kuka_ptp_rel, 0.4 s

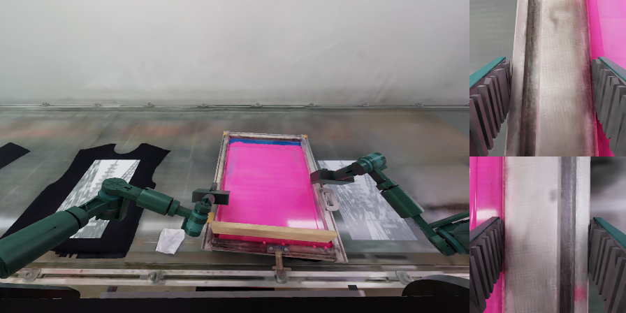R joints -87 52 90 -103 32 81 29, 517 -445 102, 38 1 -92, -8 -100 -4, 45. L joints 33 87 15 -82 -20 82 -109, 463 92 106, 62 -3 -78, -8 -100 -2, 45. Torso joints 30. Base. Camera 60 -3 833, 66 0 -75, 0 -100 0

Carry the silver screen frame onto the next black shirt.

R: PTP_REL {A1 0.46, A2 0.36, A3 -0.13, A4 -0.99, A5 -0.76, A6 1.01, A7 1.04}
R: GRIP(0.0)
L: PTP_REL {A1 -0.62, A2 -0.77, A3 -0.23, A4 -0.83, A5 -0.24, A6 0.21, A7 0.74}
L: GRIP(0.0)
